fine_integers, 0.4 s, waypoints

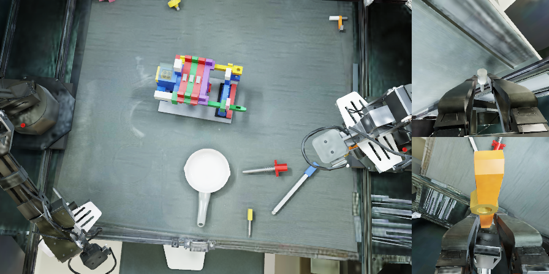R -91 -293 268, -9 3 -100, 87 49 -6, 18. L -255 336 38, 33 33 -88, -71 70 0, 13. Camera -272 -11 1031, 23 1 -97, 7 -100 0
-9092,-29268,26774,-15426,-26282,303,1777,-25453,33631,3781,-10310,24763,2595,1341

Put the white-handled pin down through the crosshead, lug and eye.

-13149,-28535,20774,-14266,-23414,8054,0,-26986,26514,12781,-11102,26373,5259,0
